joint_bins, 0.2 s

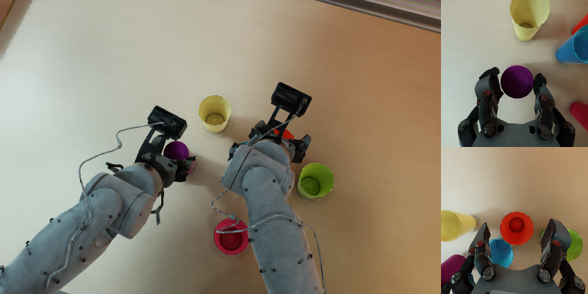R joints -58 -101 56 -75 -97 46 65, 530 -16 117, 64 -11 -76, -17 -99 0, 96. L joints 85 -65 -66 -111 69 19 -56, 426 189 96, 64 -11 -76, -17 -99 0, 58. Camera 222 25 939, 28 9 -96, 30 -95 0

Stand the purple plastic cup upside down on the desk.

122 121 138 140 130 121 109 205 129 126 129 135 128 126 135 37
